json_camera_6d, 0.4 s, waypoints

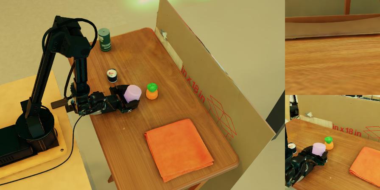R -33 4 907, 85 -18 49, -45 -74 50, 48. Camera 746, 0 -61 -79
{"arm": {"position": [-0.033, 0.004, 0.907], "rotation": [-0.272, 0.647, 0.712, -0.448, -0.740, 0.501], "gripper": 0.048}}

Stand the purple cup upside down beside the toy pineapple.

{"arm": {"position": [-0.033, 0.003, 0.907], "rotation": [-0.264, 0.648, 0.714, -0.440, -0.740, 0.509], "gripper": 0.052}}
